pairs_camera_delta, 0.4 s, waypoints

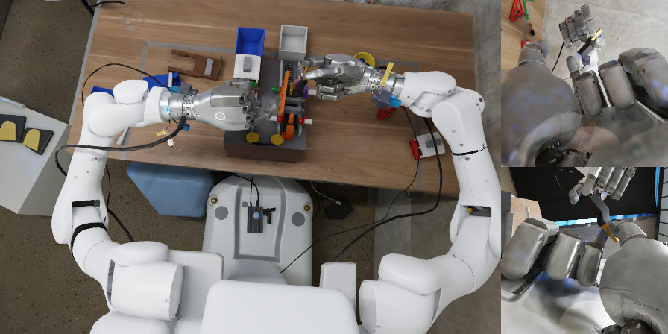R 117 -203 666, -85 36 -37, 49 33 -80, 3, tips -54 -154 231, -53 -164 231, -29 -143 139, -8 -144 134, 11 -149 126. L 33 -148 696, 65 -52 56, 71 13 -70, 29, tips -65 147 220, -63 186 222, -33 153 124, -12 156 120, 8 161 112. Camera 1037, 0 -20 -98

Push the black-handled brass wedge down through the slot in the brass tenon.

R: position x=-24 y=-1 z=+21 rotation rx=-12.6 ry=-11.4 rz=-3.1 grip=-3 index index_x=+0 index_y=+0 index_z=+0 little little_x=+0 little_y=+0 little_z=+0 | L: position x=+0 y=+0 z=+0 rotation rx=+0.0 ry=+0.0 rz=+0.2 grip=+3 index index_x=+0 index_y=+0 index_z=+0 ring ring_x=+0 ring_y=+0 ring_z=+0
